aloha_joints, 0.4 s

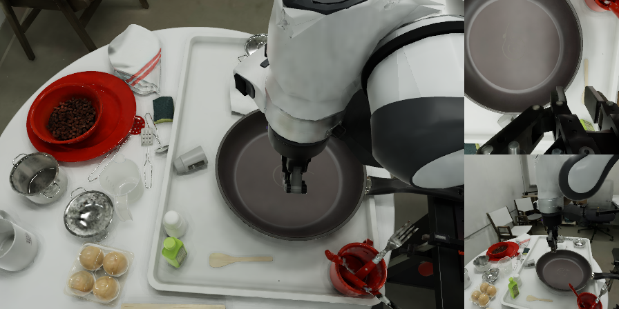R joints 3 4 4 -132 0 134 3, 503 58 260, -4 0 -100, -7 100 0, 27. Camera 557 303 785, 6 -45 -89, -99 -13 -1
[0.047, 0.068, 0.064, -2.307, -0.005, 2.331, 0.058, 0.30]

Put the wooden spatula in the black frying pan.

[0.088, 0.270, 0.083, -2.172, -0.025, 2.366, 0.100, 0.30]
